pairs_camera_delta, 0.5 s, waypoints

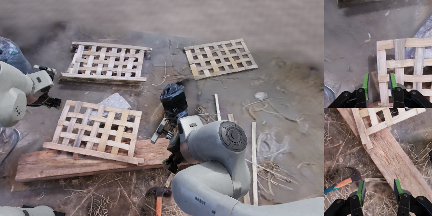R 27 162 766, -36 30 88, 45 -78 45, 56. L -441 -10 904, 4 25 97, 98 18 -8, 39. Camera 950, 0 -47 -88

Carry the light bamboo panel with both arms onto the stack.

R: position x=-107 y=+36 z=+75 rotation rx=+3.8 ry=-12.9 rz=-11.2 grip=-3 | L: position x=+10 y=+4 z=+58 rotation rx=-0.8 ry=+0.2 rz=-0.7 grip=-1
